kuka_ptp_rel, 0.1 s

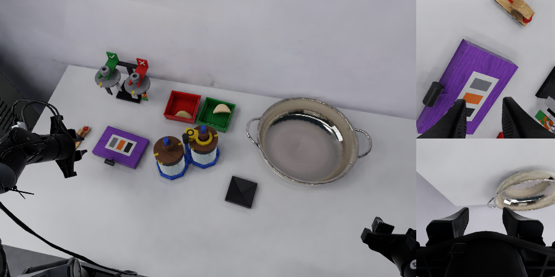R joints -9 39 -35 -1 48 5, 212 -331 212, 67 -11 -73, 16 99 -1, 54. L joints 27 78 -40 -29 32 -67, 298 380 117, 50 -1 -87, 79 40 46, 24. Camera 22 -10 796, 47 10 -88, 20 -98 0

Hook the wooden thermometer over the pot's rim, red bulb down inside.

R: GRIP(54.4)
L: PTP_REL {A1 2.87, A2 3.26, A3 -1.68, A4 -1.79, A5 1.12, A6 -3.85}
L: GRIP(24.8)
